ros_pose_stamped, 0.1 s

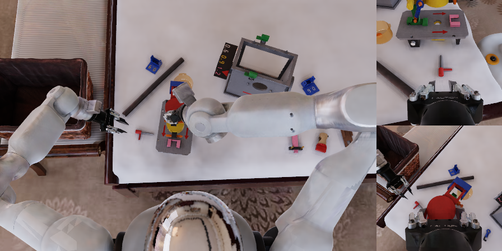R 432 41 278, 41 29 -87, 58 -82 0, 64. L 441 242 34, -6 -56 -82, -99 12 -1, 31. Camera 51 11 1278, 31 -1 -95, 0 -100 1
right_pose: {position: {x: 0.4319, y: 0.0411, z: 0.2775}, orientation: {x: -0.921, y: -0.293, z: -0.246, w: 0.079}}
right_gripper: {position: 0.0638}
left_pose: {position: {x: 0.4406, y: 0.2419, z: 0.0338}, orientation: {x: 0.635, y: -0.714, z: 0.199, w: 0.220}}
left_gripper: {position: 0.0308}

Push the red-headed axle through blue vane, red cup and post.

right_pose: {position: {x: 0.4313, y: 0.0418, z: 0.2771}, orientation: {x: -0.921, y: -0.292, z: -0.246, w: 0.080}}
right_gripper: {position: 0.0226}
left_pose: {position: {x: 0.4407, y: 0.2419, z: 0.0339}, orientation: {x: 0.634, y: -0.714, z: 0.199, w: 0.220}}
left_gripper: {position: 0.0312}
